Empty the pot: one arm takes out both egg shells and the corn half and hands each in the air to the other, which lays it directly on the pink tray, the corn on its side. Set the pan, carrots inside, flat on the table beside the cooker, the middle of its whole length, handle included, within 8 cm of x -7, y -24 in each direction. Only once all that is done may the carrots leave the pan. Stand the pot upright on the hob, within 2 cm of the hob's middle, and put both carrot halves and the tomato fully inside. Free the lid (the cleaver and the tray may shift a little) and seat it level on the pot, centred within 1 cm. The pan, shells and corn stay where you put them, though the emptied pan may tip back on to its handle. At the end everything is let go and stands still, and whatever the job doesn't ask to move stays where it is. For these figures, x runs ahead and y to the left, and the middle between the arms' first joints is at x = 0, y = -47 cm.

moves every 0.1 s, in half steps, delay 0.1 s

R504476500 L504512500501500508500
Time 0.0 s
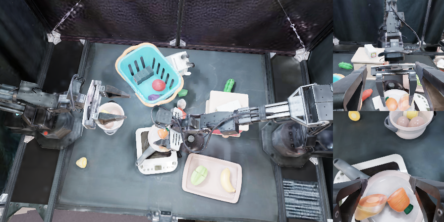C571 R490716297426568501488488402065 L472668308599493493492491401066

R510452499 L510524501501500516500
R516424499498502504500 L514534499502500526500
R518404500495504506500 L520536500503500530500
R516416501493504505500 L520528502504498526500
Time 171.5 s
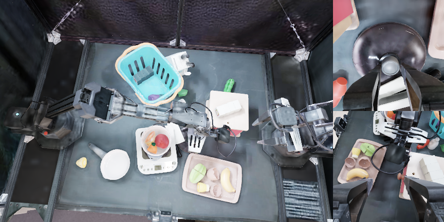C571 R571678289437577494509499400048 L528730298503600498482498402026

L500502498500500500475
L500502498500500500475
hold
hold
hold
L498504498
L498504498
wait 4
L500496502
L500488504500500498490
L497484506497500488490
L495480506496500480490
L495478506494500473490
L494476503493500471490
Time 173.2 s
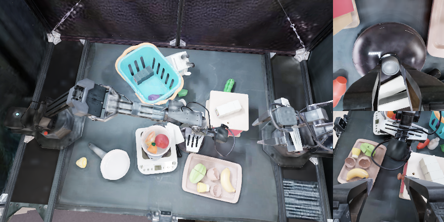C571 R571678289437577494509499400048 L527729298512599496482498402026

L506476501494500479490
L517474494495500486490
L527474490499500492490
L533470487499500492490
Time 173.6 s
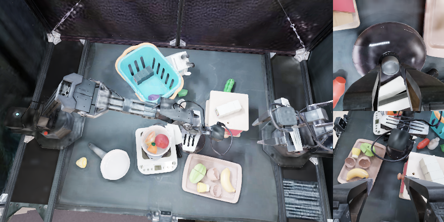C571 R571678289437577494509499400048 L528727297520598493482497402026

L538470481499500490490
L536478477499500492490
L534472477
L534468479
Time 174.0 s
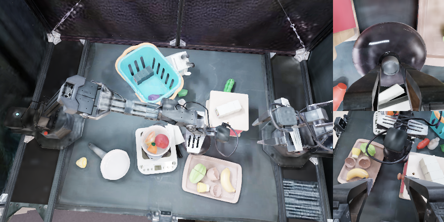C571 R571678289437577494509499400048 L533724294524597493482497402026

L525450486503500508490
L519432494504502516490
L500418498506512519490
L486412501506522517490
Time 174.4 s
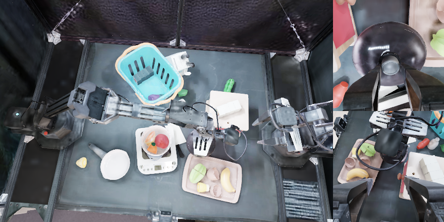C571 R571678289437577494509499400048 L535715292515599494480497402026

L462418500505532513490
L444424499505536511490
L430438499503526506490
L420452499502516502490
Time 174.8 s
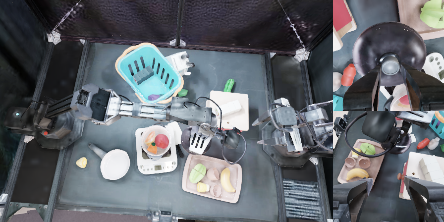C571 R571678289437577494509499400048 L526705292505600495462498407026

L432468502500510500490
L432478502500508498490
L424482501500508500490
L434482502500506498490
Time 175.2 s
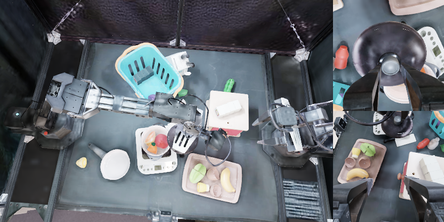C571 R571678289437577494509499400048 L513702292503600496458497409026

L438486500500506500490
L442490501502506500490
L446492501
L456492500500506498490
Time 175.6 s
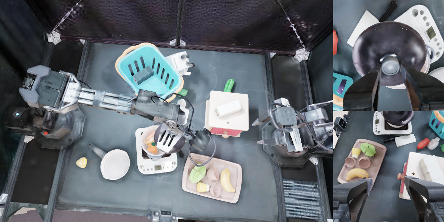C571 R571678289437577494509499400048 L503701292503600496456498410026

L472494499
L478494502
L478496502
L480496500500502500490
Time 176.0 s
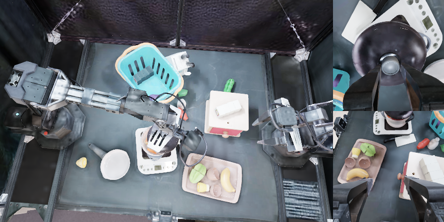C571 R571678289437577494509499400048 L498700293503600496454498411026

L482496498
L482498500500504502490
L482496500
L482496500
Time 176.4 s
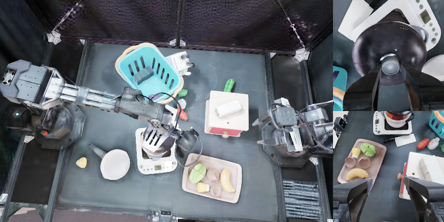C571 R571678289437577494509499400048 L495700293503600496453498412026

L488498499
L494498497
hold
hold
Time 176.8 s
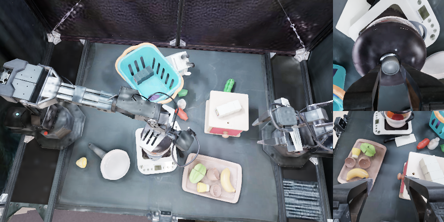C571 R571678289437577494509499400048 L493699292503600496453498412026

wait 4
L498512502
L498522502
L498528500
L498528500
